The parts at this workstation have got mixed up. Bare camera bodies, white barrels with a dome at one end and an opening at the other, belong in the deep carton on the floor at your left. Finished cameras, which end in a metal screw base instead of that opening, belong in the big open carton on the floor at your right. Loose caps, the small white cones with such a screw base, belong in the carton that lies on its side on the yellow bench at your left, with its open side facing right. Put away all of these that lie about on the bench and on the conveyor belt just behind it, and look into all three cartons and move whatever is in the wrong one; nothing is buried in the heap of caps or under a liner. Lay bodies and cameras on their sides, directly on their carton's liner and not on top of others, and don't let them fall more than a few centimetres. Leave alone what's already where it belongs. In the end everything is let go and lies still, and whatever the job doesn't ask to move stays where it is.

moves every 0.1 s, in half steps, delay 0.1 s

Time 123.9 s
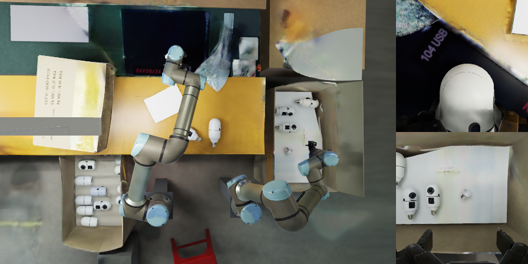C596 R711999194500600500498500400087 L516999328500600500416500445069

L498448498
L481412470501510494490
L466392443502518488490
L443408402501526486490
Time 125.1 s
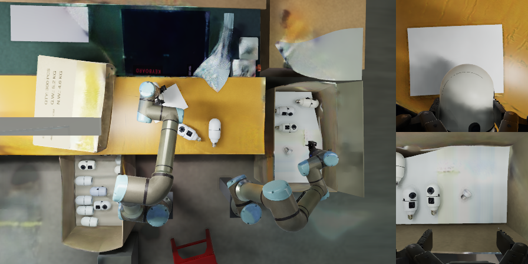C596 R711999194500600500498500400087 L488999278509600499409508460069

L417498363499494504490
L417500363502494502490
L417502363501494504490
L416502361502494502490
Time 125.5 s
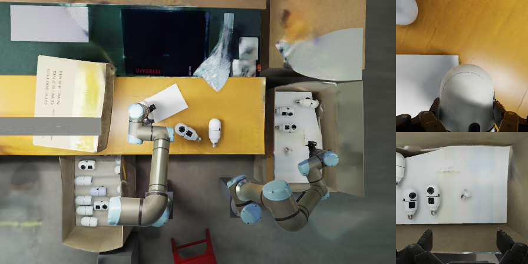C596 R711999194500600500498500400087 L473999253507600499410506457069

L415504363499492504490
L415506363499492504490
L417510365499494504490
L415514364501496504490
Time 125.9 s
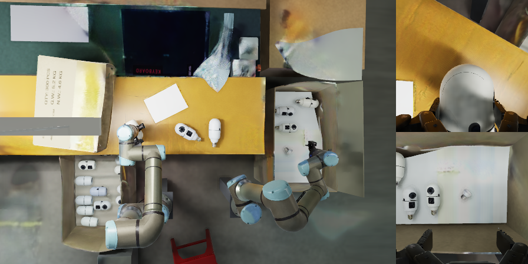C596 R711999194500600500498500400087 L457999227505600499412504453069

L413518366501496504490
L410526368501496504490
L410532372
L409544376502498502490
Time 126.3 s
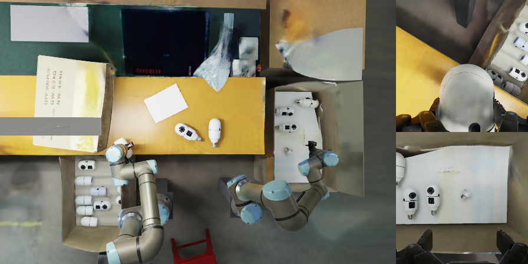C596 R711999194500600500498500400087 L442999203503600499413502451069

L408550380
L406568389499502504490
L405580399499506504490
L410606425500510502490
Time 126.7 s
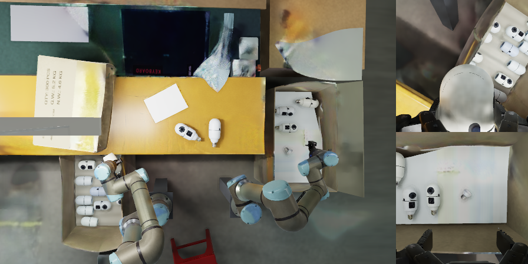C596 R711999194500600500498500400087 L425999182501600500413501451069

L415620444500512500490
L425638466500516500490
L430642473500518500490
L435646478500522498490
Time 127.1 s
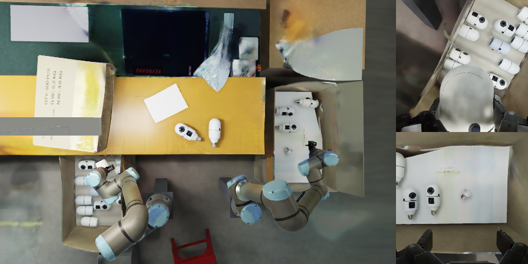C596 R711999194500600500498500400087 L410999172500600500409500459069

L440648475499522496490
L449650466501522494490
L457650460501522494490
L468650451502524490490
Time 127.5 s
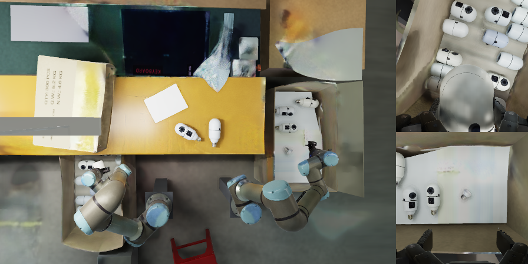C596 R711999194500600500498500400087 L400999166503600500404503472069

L477650449500526488490
L481650446501526482490
L479650445502524480490
L478650445501522474490
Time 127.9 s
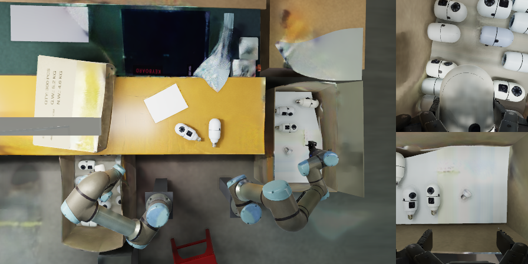C596 R711999194500600500498500400087 L396999157511599499401511488069

L479650447501522470490
L483620458503516472490
L487590469502512478490
L493542484500506490490
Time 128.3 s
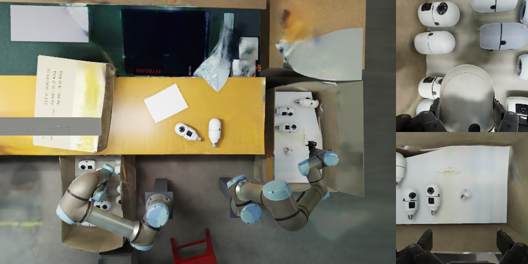C596 R711999194500600500498500400087 L392999148528596498404528500069

L495518495
hold
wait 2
L498522502
L498546500
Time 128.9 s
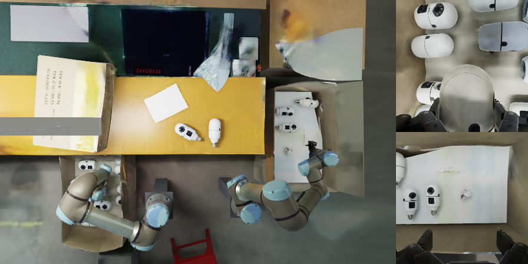C596 R711999194500600500498500400087 L392999147531595497405531502069

L500590500
L500614500
L500622500
L500612500
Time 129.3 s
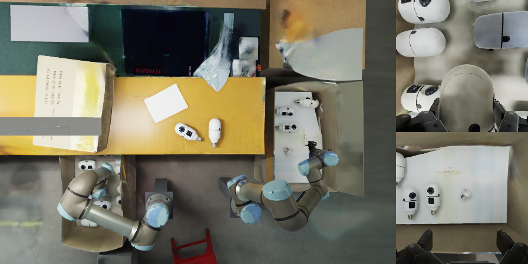C596 R711999194500600500498500400087 L391999147531595497405531502069

L500598500
L500590500
L500564500
L502544498
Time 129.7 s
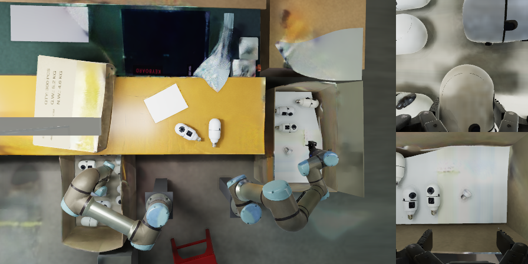C596 R711999194500600500498500400087 L391999147531595497405531502069

L502520500
L502512500
L500502500500500498514
L500502500500500498511
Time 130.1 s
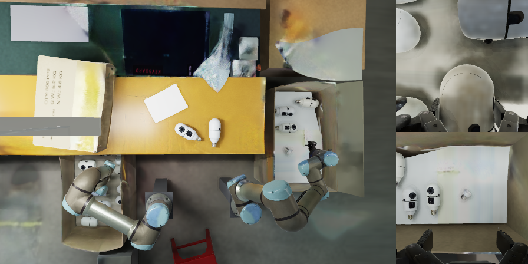C596 R711999194500600500498500400087 L392999147531595497405531502069

L500500500502500500511
L498500500502498502508
hold
hold
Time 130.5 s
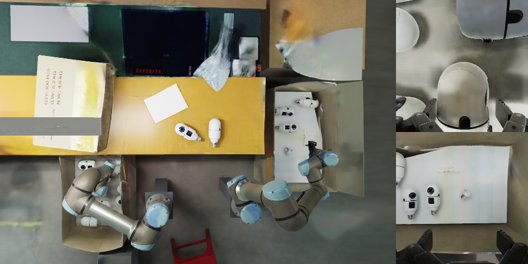C596 R711999194500600500498500400087 L391999147530595498405530502080

hold
hold
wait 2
R504530499498512502491 L491472502
R507558497495526503491 L481446503
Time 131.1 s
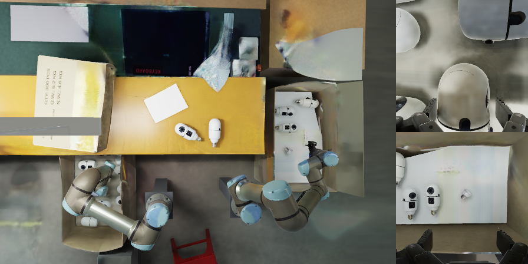C596 R711999194500600500498500400087 L392999147531595498405531501080

R509612494493550505480 L473392505
R511642494491562504489 L468360506
R513668494489570506484 L474332507499502504500
R515668495489568506494 L478332510501502508500
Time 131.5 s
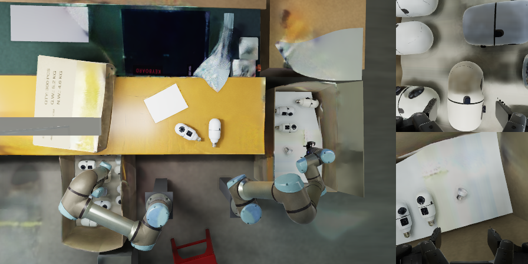C596 R713999193497600496468495406067 L387999148531595498405531501080

R515668497489558504490 L487332514501500518506
R515670495489550502500 L489332518501500527506
R516670493492534501495 L494332519502500533507
R516668493494524501500 L494332519502500533500
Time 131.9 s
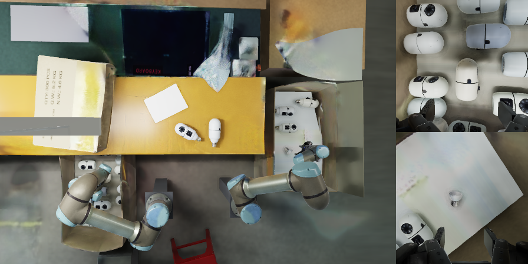C596 R716999193492599491437488423057 L385999150519598498402519502086

R516668493498510502500 L496332520503500529500
R518666493 L496330520502500523500
R513636494 L498330520501500514500
R511604496 L498332520501500508500
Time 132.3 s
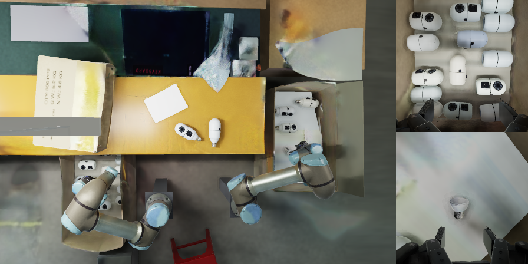C596 R719999192491599490432487428056 L385999153503600500400503502087

R505552497 L499332518
R503522496 L499334518
L499364514
L500398512
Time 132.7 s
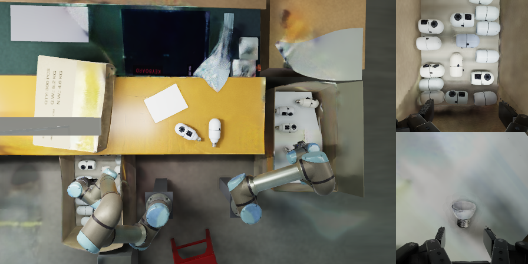C596 R719999191491599490432487428056 L384999156500600500400500502087

L499448506
L499476504
hold
hold
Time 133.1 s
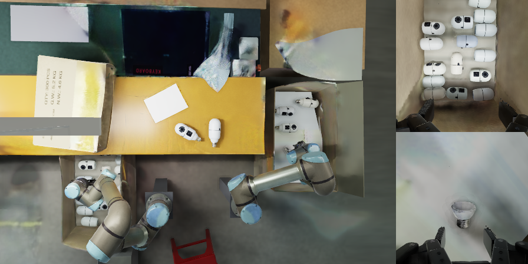C596 R719999191491599490432487428056 L384999157500600500400500502087

hold
R494528499498506500500
R488554498498512500500
R483586495500512500500
R483596493500506500500
R487582494
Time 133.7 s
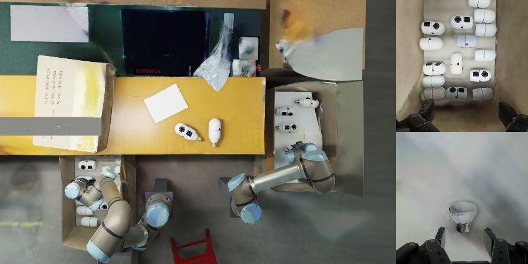C596 R718999190491599490428487432056 L384999157500600500400500502087

R493558495
R494528497
R496516497
R498506500
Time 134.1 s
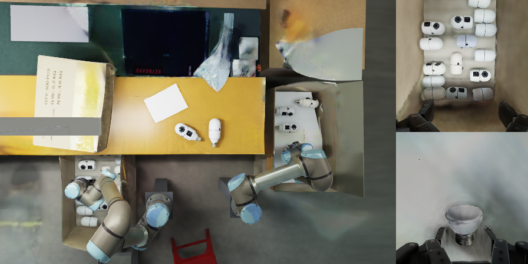C596 R717999189491599490427487433056 L384999157500600500400500502087

R498504500
R498502500500500502460
R496500499500500502460
R498500500500500502460
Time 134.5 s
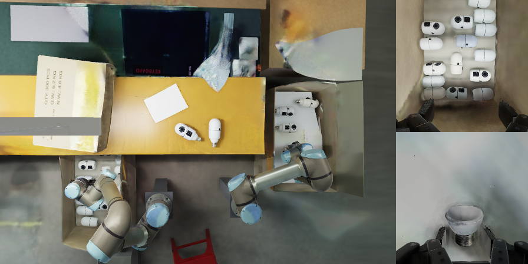C596 R717999189490599490427486433046 L384999157500600500400500502087

R500500500502500500461
R500500500502500500473
R502500502500500498473
R500500502500500500474
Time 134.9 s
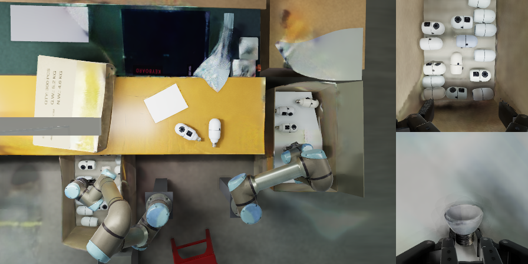C596 R716999189490599491427486433026 L384999157500600500400500502087

hold
hold
hold
hold
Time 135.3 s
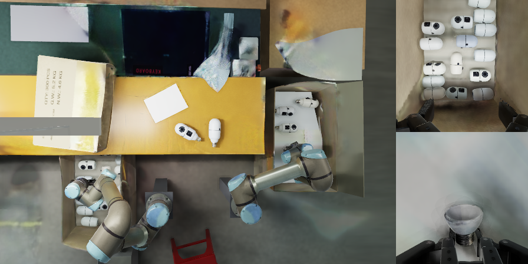C596 R716999190490599491427486433026 L384999157500600500400500502087

R500474500
R500446500
R490396508503498496490
R480366519507498493490
R468344529509492494490
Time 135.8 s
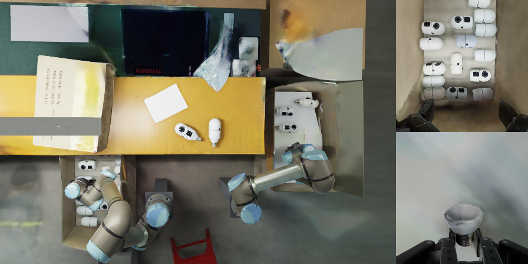C596 R715999190491599492428487432026 L384999157500600500400500502087

R465344534507490497490
R465346536504486501490
R465346536504486501490
R465346534506486501490
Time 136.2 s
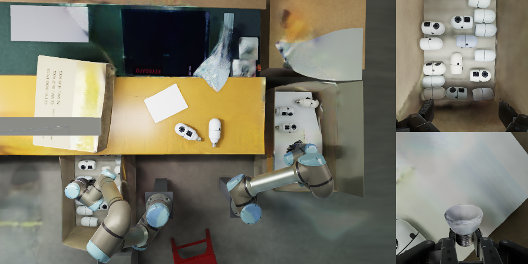C596 R709999196493600495432491427026 L384999157500600500400500502087

R463344534506486501490
R453348536506486503490
R442352538506484503490
R419364540505484505490
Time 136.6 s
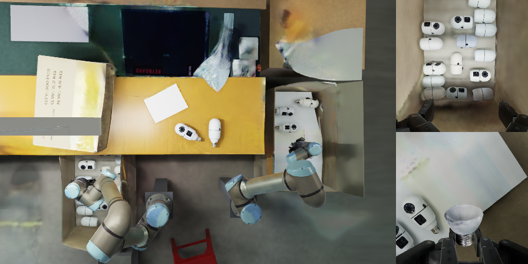C596 R702999202492600498438493422026 L384999157500600500400500502087

R407374540505484507490
R389388541506486509490
R381396539506488509490
R369408539506488511490
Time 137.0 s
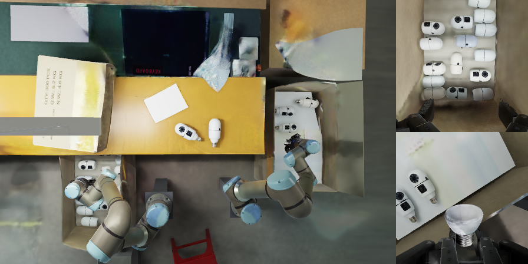C596 R685999209488599500446493416026 L384999157500600500400500502087

R365414538506488511490
R359424539506488513490
R357428537506490511490
R353436536506490513490
